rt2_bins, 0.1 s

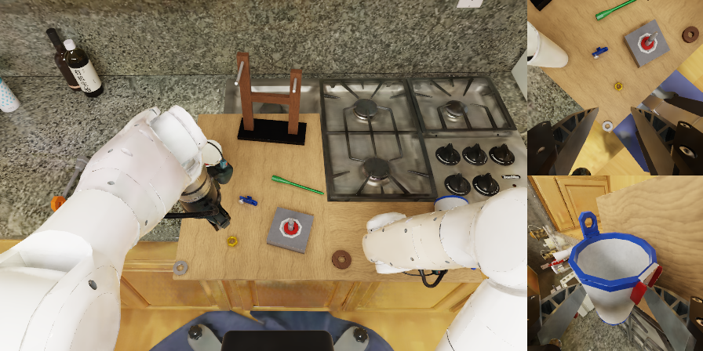R 403 -409 64, 38 -69 -61, 13 70 -71, 75. L 370 140 169, 9 -10 -99, -71 -71 1, 49. Camera -3 -2 877, 57 4 -82, 3 -100 -3

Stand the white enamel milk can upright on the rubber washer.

0 127 128 138 128 129 128 152 128 128 128 128 128 128 105
